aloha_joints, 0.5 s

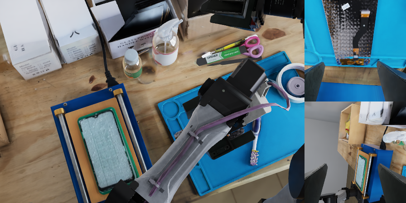R joints -29 101 91 -41 -72 20, 403 -262 286, 63 74 -25, 10 -40 -91, 84. L joints -61 147 141 -77 1 24, 241 -197 53, 3 -12 -99, -100 -7 -2, 85. Camera 94 -15 952, 27 -11 -96, -38 -93 0
[-1.072, 2.573, 2.464, -1.343, 0.025, 0.424, 0.98, -0.498, 1.771, 1.585, -0.717, -1.250, 0.356, 0.96]

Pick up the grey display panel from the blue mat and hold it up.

[-1.069, 2.640, 2.452, -1.324, 0.029, 0.419, 0.98, -0.498, 1.771, 1.585, -0.717, -1.250, 0.356, 0.97]
